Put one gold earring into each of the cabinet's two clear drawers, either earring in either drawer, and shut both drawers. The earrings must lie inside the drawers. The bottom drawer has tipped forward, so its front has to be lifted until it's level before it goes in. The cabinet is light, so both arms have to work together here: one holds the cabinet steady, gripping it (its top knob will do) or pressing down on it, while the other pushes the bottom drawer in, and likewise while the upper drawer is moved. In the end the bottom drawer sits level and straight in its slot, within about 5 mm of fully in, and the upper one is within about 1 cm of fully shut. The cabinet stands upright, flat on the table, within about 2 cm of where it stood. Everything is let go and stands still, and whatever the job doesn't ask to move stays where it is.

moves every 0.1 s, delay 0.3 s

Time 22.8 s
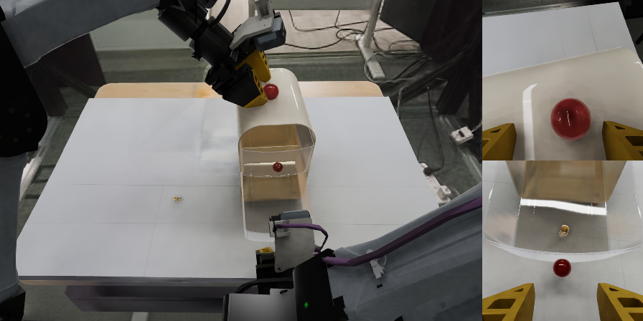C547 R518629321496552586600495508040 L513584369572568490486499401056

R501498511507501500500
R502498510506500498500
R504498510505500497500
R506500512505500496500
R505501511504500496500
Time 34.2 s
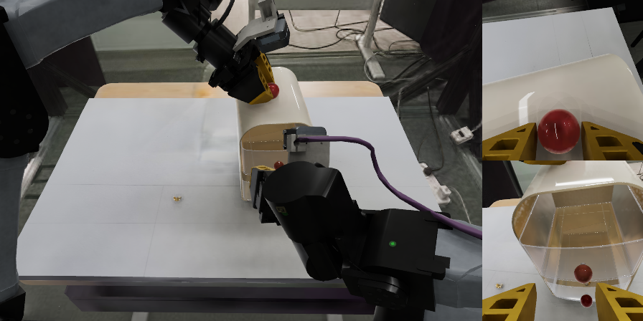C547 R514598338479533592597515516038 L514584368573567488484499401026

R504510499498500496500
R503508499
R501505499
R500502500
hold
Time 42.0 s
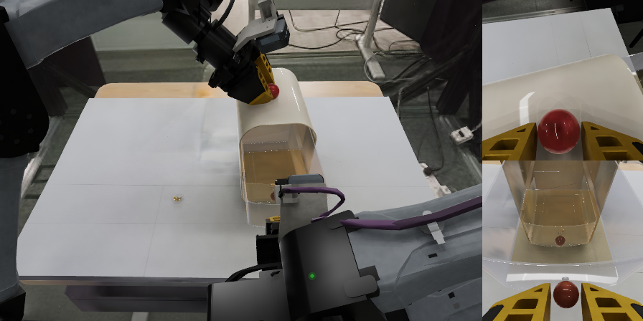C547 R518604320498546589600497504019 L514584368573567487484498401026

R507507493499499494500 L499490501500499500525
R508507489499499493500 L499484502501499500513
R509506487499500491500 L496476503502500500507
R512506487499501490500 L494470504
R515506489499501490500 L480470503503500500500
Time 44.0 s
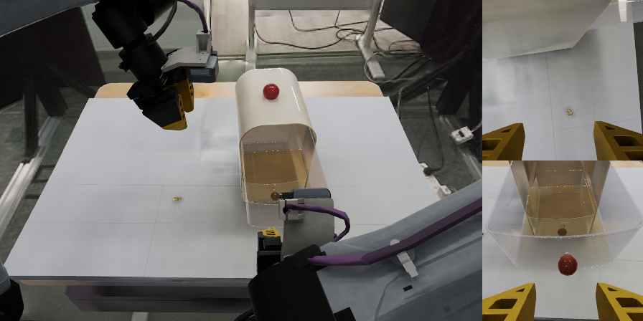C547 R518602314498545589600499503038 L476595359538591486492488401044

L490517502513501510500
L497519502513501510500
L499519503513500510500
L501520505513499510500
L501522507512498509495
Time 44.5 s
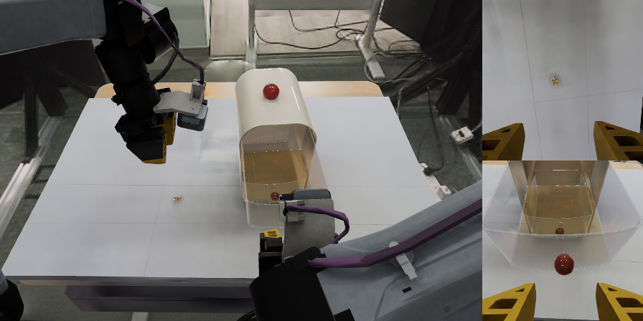C547 R519602314498545589600497503038 L468610354517598487492488401044

L502525508511498508495
L502523510509498506500
L502524511508498504500
L503520512507499501500
L503517511506499499500
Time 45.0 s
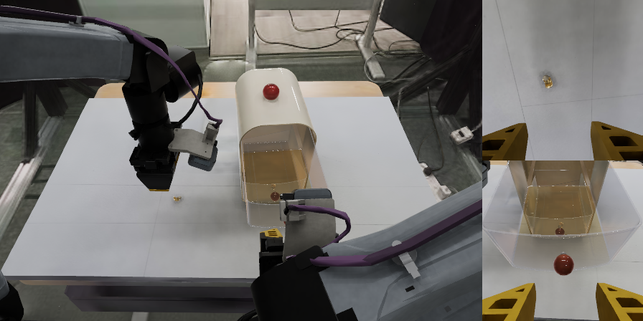C547 R519602314498545589600498503038 L467623351500600493494493400040

L505507511506500497500
L506505510505500497500
L506503510505501497500
L505504508504501497500
L504504507503501497500
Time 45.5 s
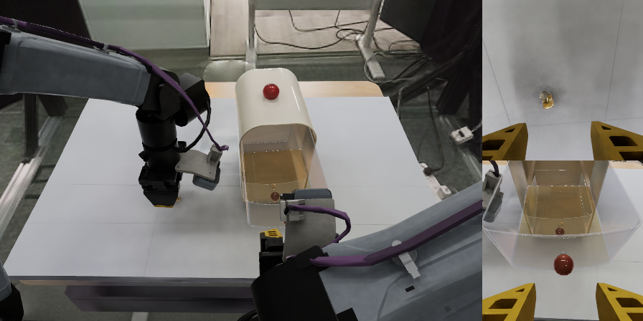C547 R519602314498545589600498503038 L467632352497600496496496400040

L504502507503501497500
L504502508503501497500
L504502507503501497500
L504502507503501497500
L504499507503501497500
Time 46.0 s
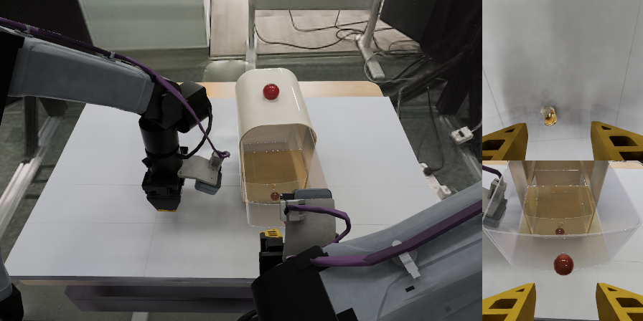C547 R519602314498545589600498503038 L467636352497600496496496400040

L504496507503501497500
L504494507503501497500
L504494507503501497500
L503493507503501497500
L503493507503501497500
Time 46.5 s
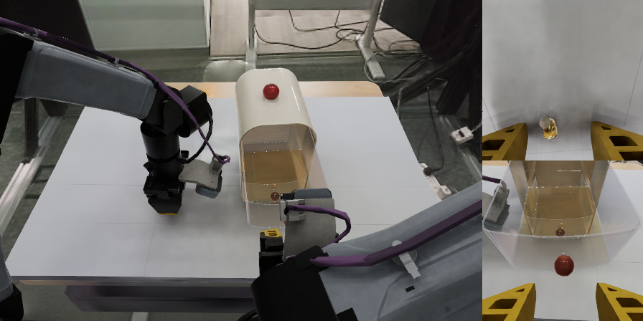C547 R519602314498545589600498503038 L467638352497600496496496400040

L503494507503501497500
L503494507503501498500
L502494506502501498500
L501494503
L501494502
L502494502
L501494502
L501494502
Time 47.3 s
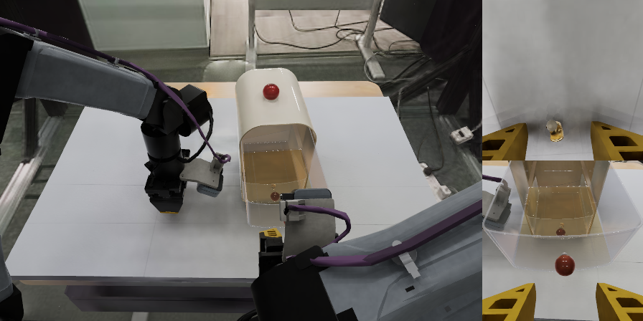C547 R518602314498545589600498503038 L468639353498600498495498400040

L502494501
L502495501
L501496501
hold
hold
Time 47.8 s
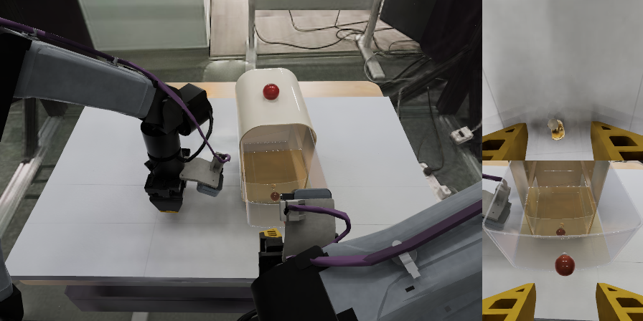C547 R518602314498545589600498503038 L468638353499600499494499400040

L499500497
L499500498
hold
hold
hold
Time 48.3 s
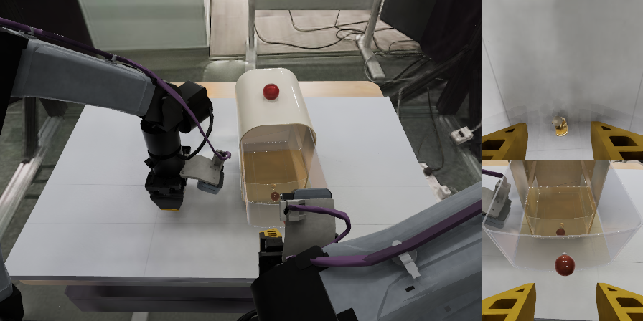C547 R518602314498545589600498503038 L468637354499600499494499400040

hold
L500506500500499500493
L500511501500499500493
L500513501500500500493
L500516501
L500515500500500500494
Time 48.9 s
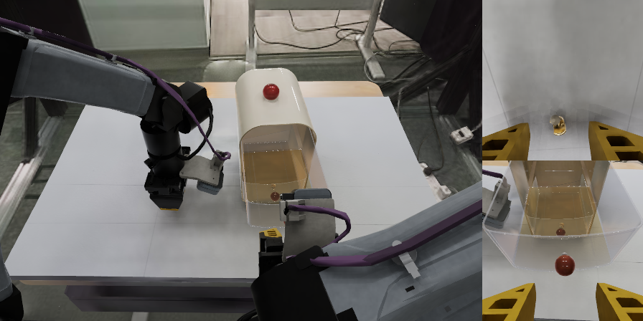C547 R518602314498545589600498503038 L468637353499600499494499400033

L499515499500500500495
L498515498499500500471
L497515497499499501473
L497515497499500501491
L496516496
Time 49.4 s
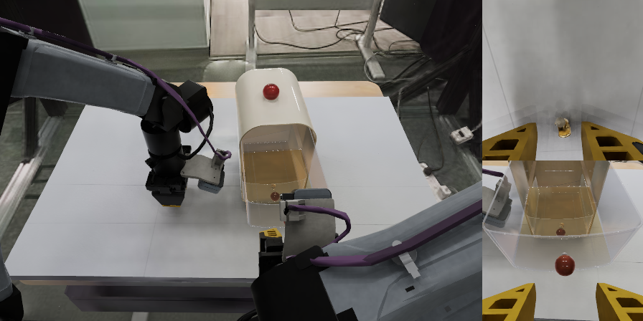C547 R518602314498545589600498503038 L469637354500600500494500400008

L496516496
L495515494497500502500
L495510495497500502498
L496505495497500502498
L496498495
L496491496
L496484496
L496476496
L498477498
L500479501
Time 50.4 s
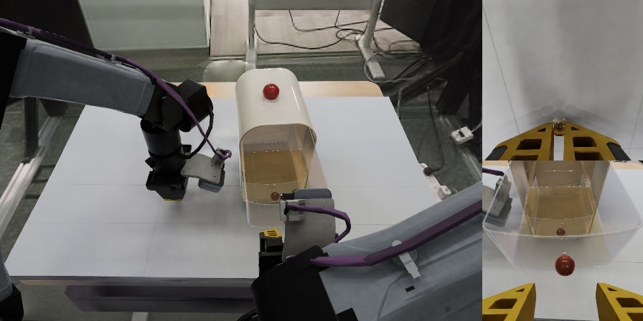C547 R518602314498545589600498503038 L468637354500600500494500400003

L500484500
L500487500
L500488501
L501488502
L501489502
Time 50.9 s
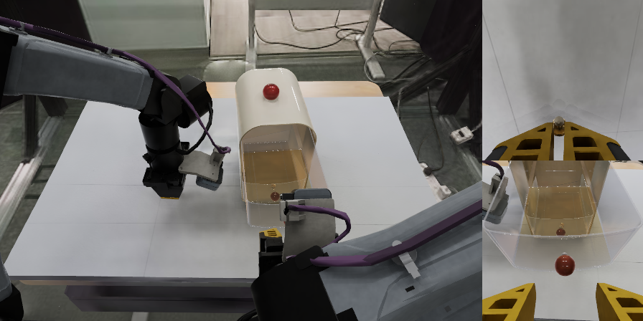C547 R518602314498545589600498503038 L468634353498600498494498400003

L501493502
L500497500
hold
hold
hold
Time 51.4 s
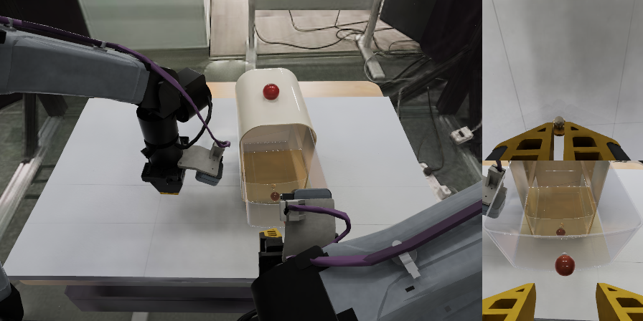C547 R518602314498545589600498503038 L468631353499600499494499400003

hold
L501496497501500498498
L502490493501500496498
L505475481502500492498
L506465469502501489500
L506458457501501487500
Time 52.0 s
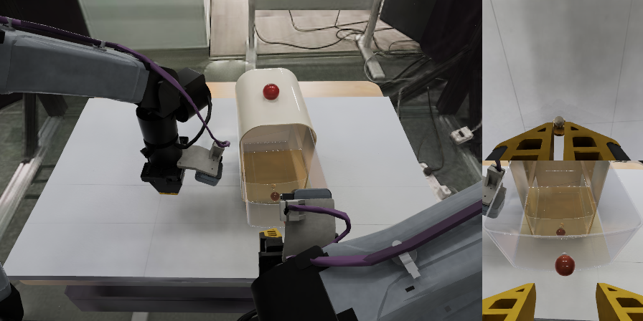C547 R518602314498545589600498503038 L468629353500600500494500400000

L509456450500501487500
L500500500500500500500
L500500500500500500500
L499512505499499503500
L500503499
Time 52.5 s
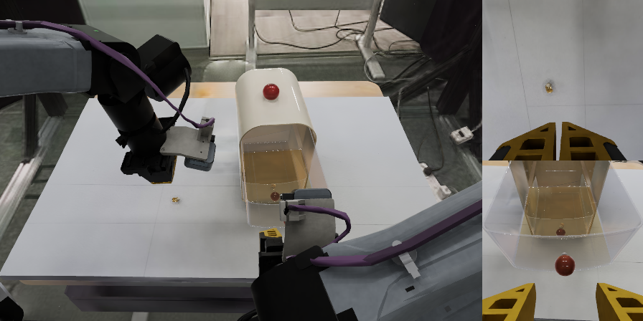C547 R518602314498545589600498503038 L471609344518598509493511401000

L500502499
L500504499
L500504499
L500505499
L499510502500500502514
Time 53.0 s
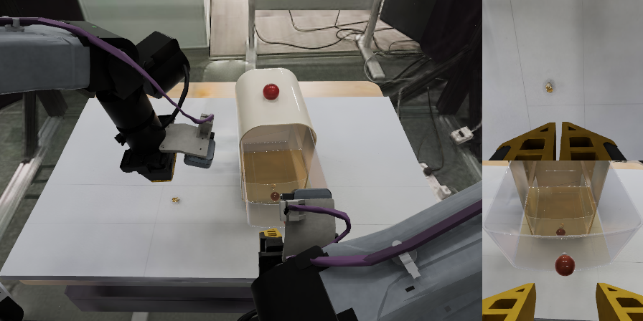C547 R518602314498545589600498503038 L470612346516598507494508401000

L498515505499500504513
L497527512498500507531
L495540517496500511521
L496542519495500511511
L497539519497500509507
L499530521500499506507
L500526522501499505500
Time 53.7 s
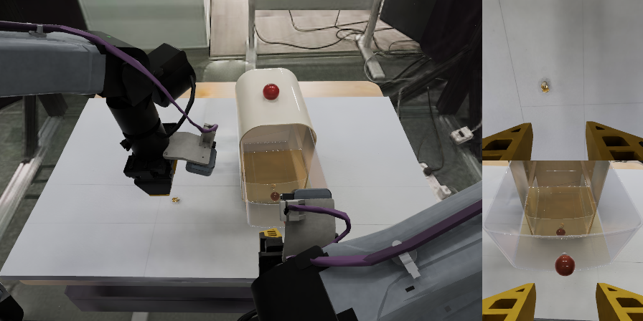C547 R518602314498545589600498503039 L469622347506600501493501400034

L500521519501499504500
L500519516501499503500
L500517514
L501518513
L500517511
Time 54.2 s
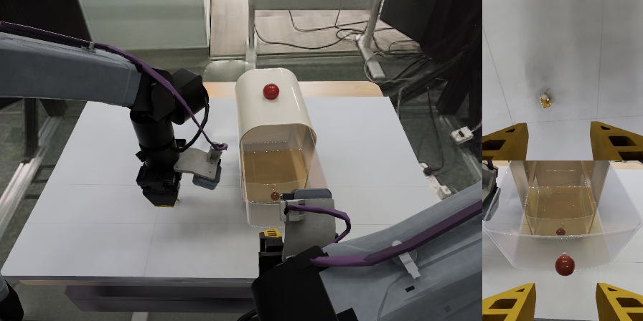C547 R518602314498545589600498503039 L468629350500600499494499400039

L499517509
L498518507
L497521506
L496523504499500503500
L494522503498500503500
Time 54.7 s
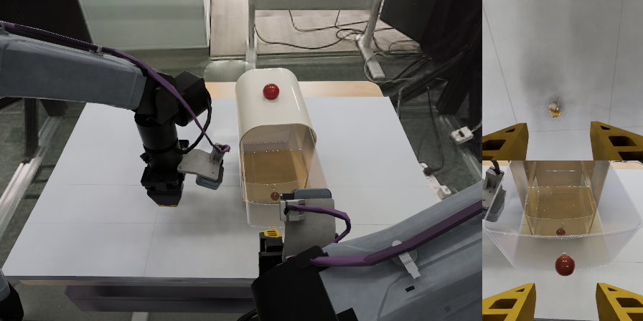C547 R518602314498545589600498503039 L469631352502600501494501400039

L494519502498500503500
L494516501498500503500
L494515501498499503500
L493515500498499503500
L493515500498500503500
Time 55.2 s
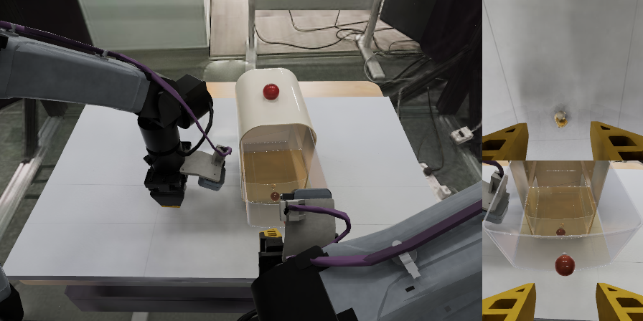C547 R518602314498545589600498503039 L470633353502600502494502400039

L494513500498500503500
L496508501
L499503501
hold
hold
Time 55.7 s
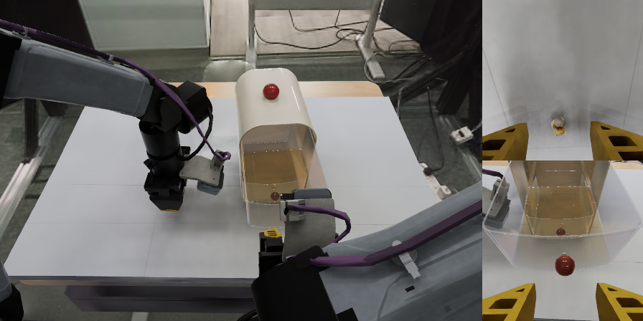C547 R518602314498545589600498503039 L468637353499600500494500400039

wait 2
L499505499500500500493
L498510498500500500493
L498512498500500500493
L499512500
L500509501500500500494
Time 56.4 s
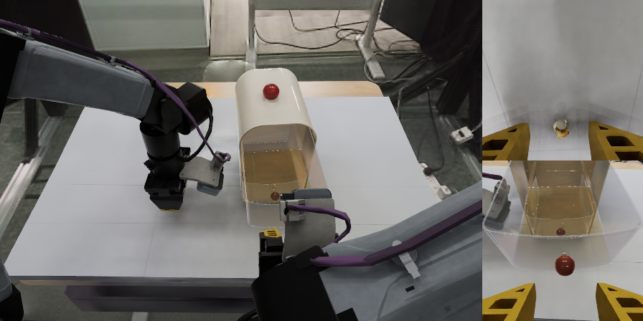C547 R518602314498545589600498503039 L468638353499600500494500400033

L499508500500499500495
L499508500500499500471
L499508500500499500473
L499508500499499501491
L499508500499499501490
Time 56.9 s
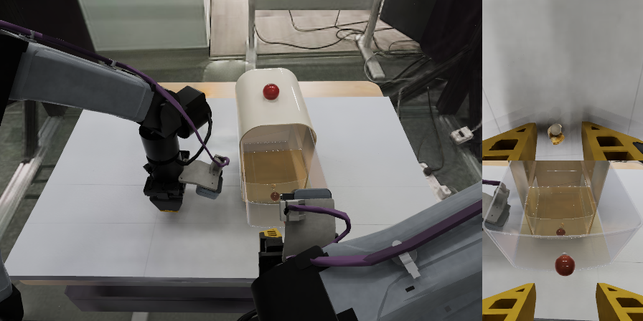C547 R518602314498545589600498503039 L468639352500600500494500400010

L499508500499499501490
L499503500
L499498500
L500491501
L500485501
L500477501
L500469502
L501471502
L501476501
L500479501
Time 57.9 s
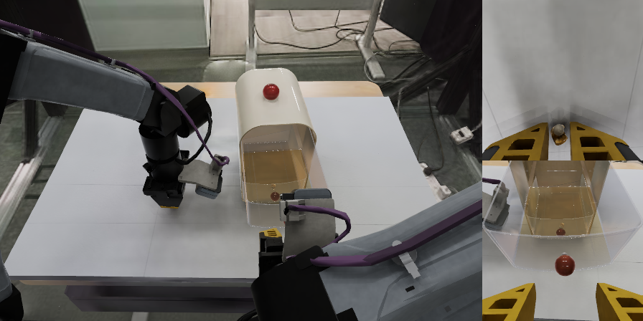C547 R518602314498545589600498503039 L468637352498600499494498400010

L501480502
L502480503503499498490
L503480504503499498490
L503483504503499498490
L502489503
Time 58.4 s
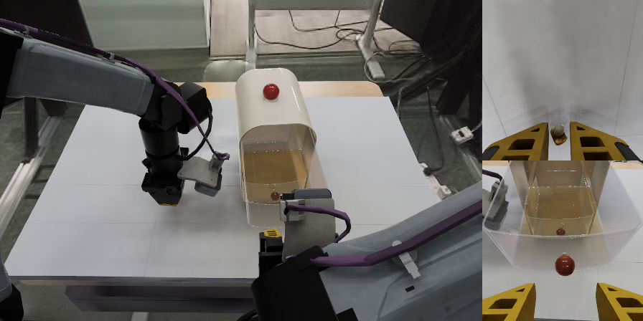C547 R518602314498545589600498503039 L467635352497600497494497400010

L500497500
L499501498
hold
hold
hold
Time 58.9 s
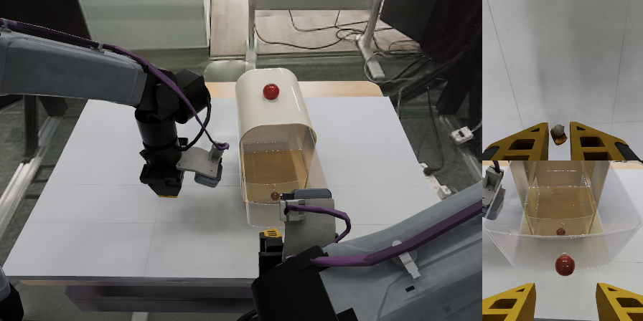C547 R518602314498545589600498503039 L468631353499600500494500400010

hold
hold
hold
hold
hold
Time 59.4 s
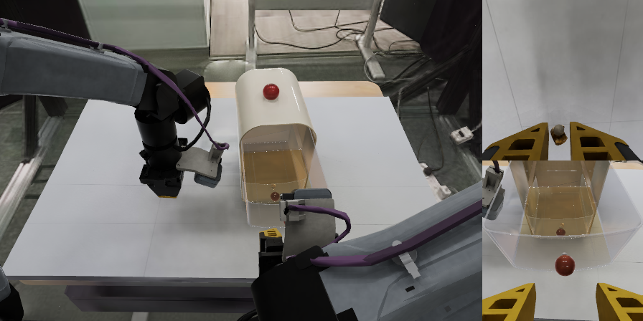C547 R518602314498545589600498503039 L468631353499600500495500400010

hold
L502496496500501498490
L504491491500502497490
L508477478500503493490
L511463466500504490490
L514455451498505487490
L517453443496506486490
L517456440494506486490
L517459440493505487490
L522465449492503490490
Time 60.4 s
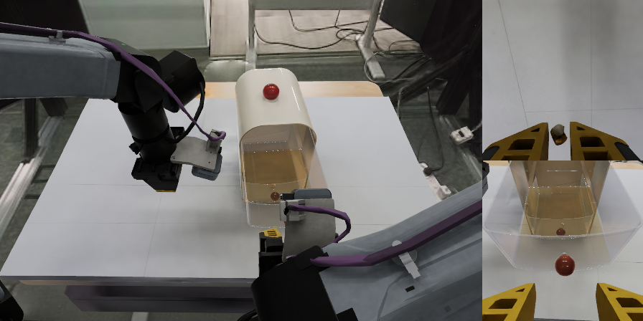C547 R518602314498545589600498503039 L472615345511599507491508401010

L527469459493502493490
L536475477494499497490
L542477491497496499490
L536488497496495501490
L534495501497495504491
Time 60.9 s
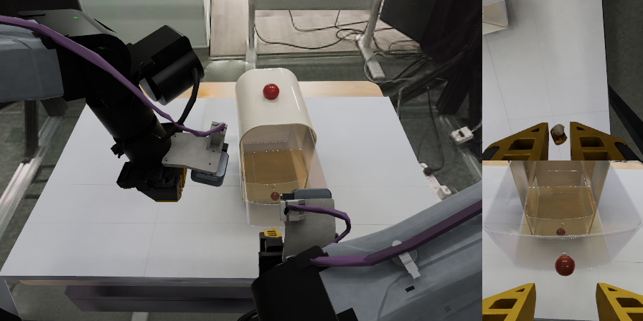C547 R518602314498545589600498503039 L481598329524597505486508401010

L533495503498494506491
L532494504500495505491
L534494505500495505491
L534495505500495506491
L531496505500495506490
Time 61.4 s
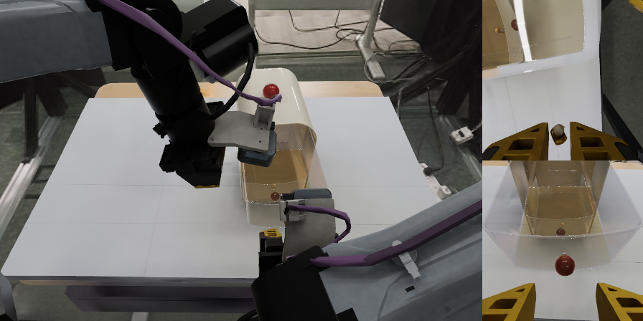C547 R518602314498545589600498503039 L497591330523597505491507401010

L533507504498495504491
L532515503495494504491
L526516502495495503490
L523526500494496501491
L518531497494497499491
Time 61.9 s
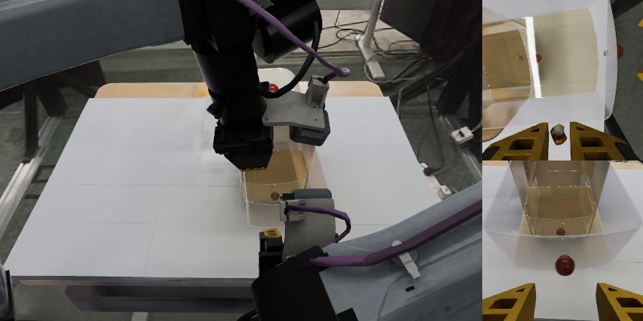C547 R518602314498545589600498503039 L510588334521598506497507400010

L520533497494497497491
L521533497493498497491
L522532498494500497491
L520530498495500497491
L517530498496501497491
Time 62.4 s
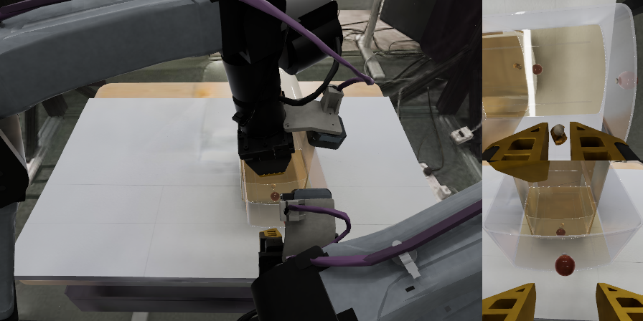C547 R518602314498545589600498503039 L514594335519598504503503400010

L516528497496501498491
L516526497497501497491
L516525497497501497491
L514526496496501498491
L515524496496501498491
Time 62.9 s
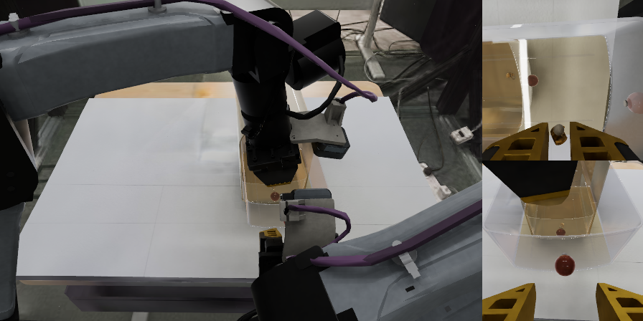C547 R518602314498545589600498503039 L516599335520598502504502400010

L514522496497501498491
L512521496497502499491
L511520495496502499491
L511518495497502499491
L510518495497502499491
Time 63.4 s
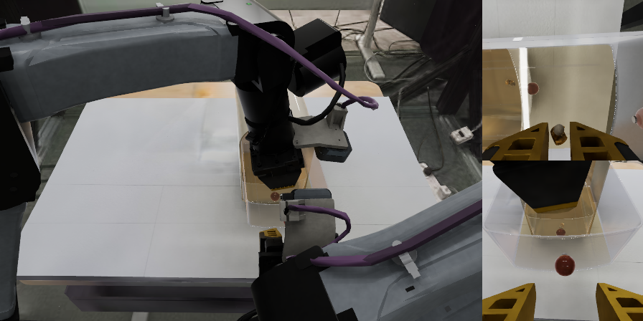C547 R518602314498545589600498503039 L518602336521598502505501400010

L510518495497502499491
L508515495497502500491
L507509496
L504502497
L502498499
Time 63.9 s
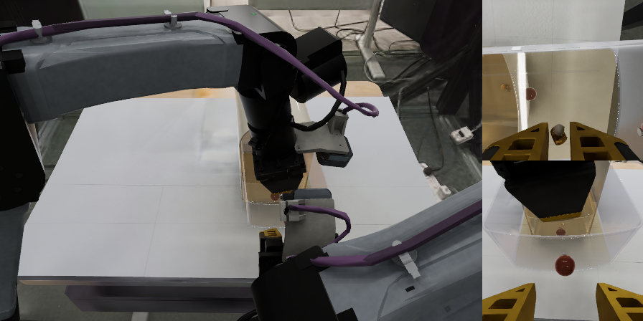C547 R518602314498545589600498503039 L519606335521598500504499400010

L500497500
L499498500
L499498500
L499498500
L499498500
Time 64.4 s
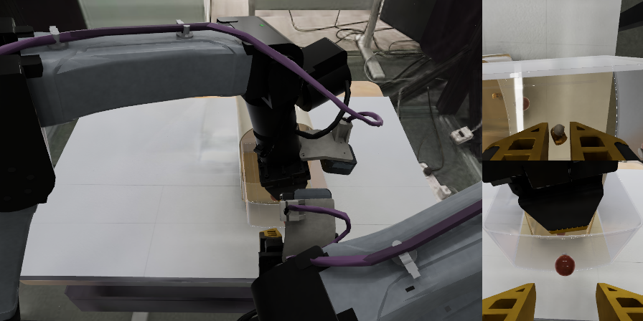C547 R518602314498545589600498503039 L520607334522598499504498400010

L499498500
L499498500
L499498500
L499498500
L499498500500500500514
L499499500500500500512
L499498500500500500509
L499497500
L498494500
L498491500
L496481500
L494472501
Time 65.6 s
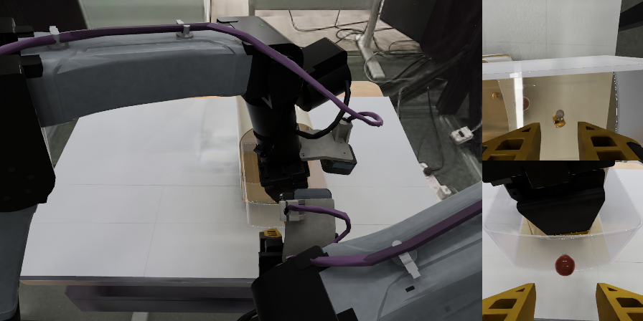C547 R518602314498545589600498503039 L520607334522598499504498400021

L488460500501500498500
L482454499501501497500
L480459498
L475455498501503495500
L470455499501503493500
L468459500501503493500
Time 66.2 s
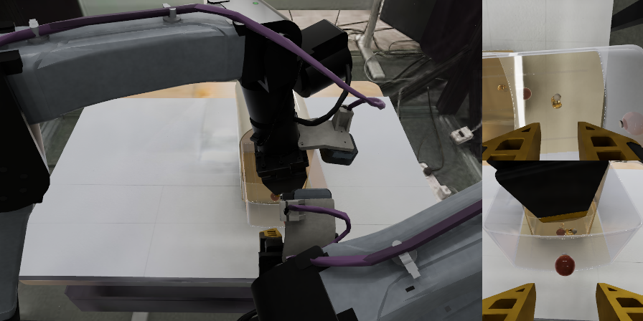C547 R518602314498545589600498503039 L518599333522598499502498400021

L466462506500506490507
L468466512498509488507
L472471522496511485513
L477473528495514482510
L487480517496512486505
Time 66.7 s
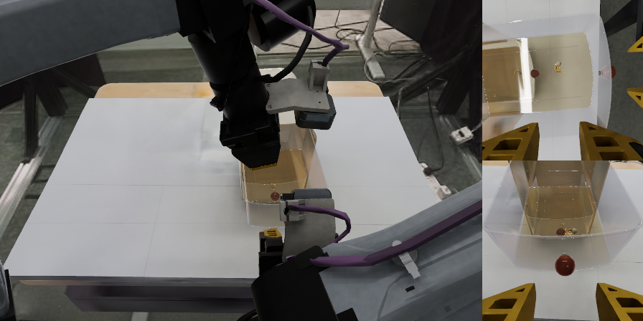C547 R518602314498545589600498503039 L508583335534594500498500400027

L494479519497512484509
L499478524498512481509
L502483521498510484505
R500500501 L503494531497506485507
R500501501 L509501533497505486507
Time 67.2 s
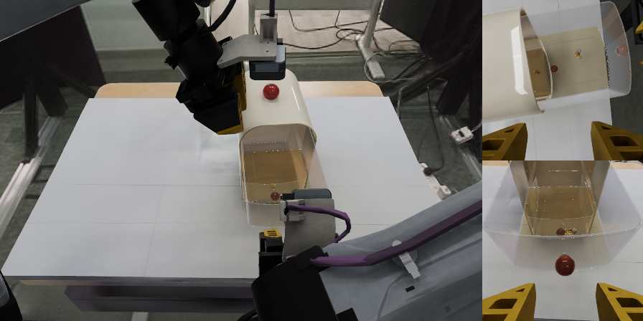C547 R518602314498545589600498503039 L502576345550586492488498401045

R500501502 L513502537497504485500
R499501504 L516503543499502483506
R499502505 L518503543500501483506
R499502506 L518501536501501485500
R499503508501499501500 L521503526501501488500
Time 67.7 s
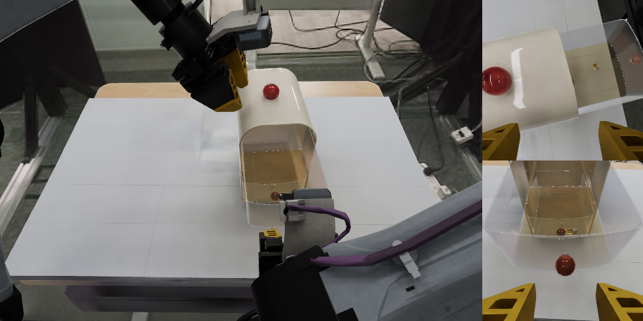C547 R518602314497545589600498504039 L503577358562578487485496401054

R499502509 L521504518502501490500
R498502510502498501500 L520505514501501492500
R496501508502498501500 L518508511500500494500
R496502507502498500500 L516513507498500496500
R496502506 L516513504498500497500
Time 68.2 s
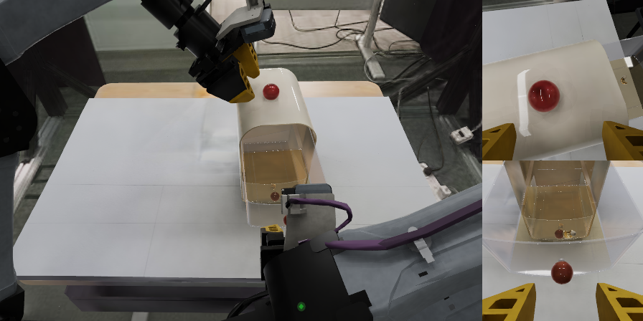C547 R519603317497546589600499503039 L508579367570570489484500401056

R497501506 L515514502498500497500
R497501506 L514514502497500498500
R497501506 L513514502497500498500
R497501505 L512512503
R497500504 L510512503
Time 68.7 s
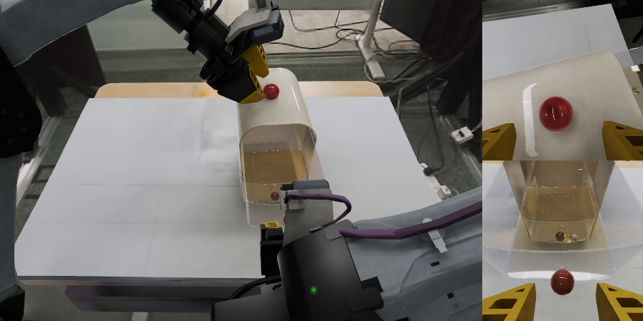C547 R519604319497546589600498505039 L512581367571569489484500401056

R497499503502500502500 L507512502
R497499503502500502500 L506511503497499499500
R498499503502500502500 L505510502497500499500
R498500503502500502500 L505509502
R499499502 L505508502
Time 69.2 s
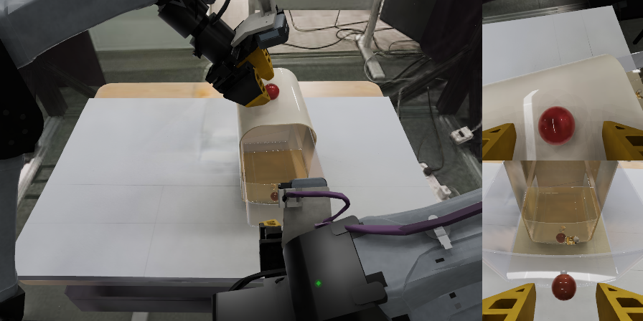C547 R518604319496546589600498505039 L513582367572569489484501401056

R498499501 L505508502
L504507501
L502503500
hold
hold
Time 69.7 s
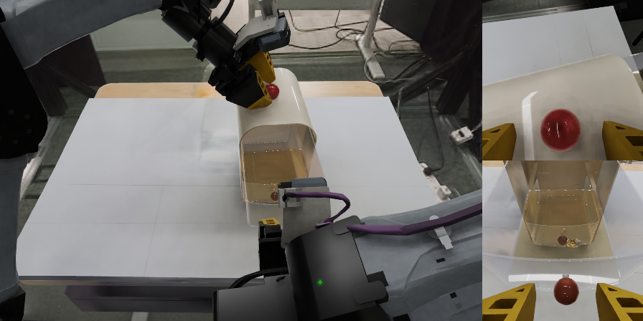C547 R518604320495544589600500506039 L514584368572568488485499401056

hold
L500500499500500501487
L500500499500500501487
R501500500500501500489 L500500500500500501478
R501500501500501500489 L499500500500499500485
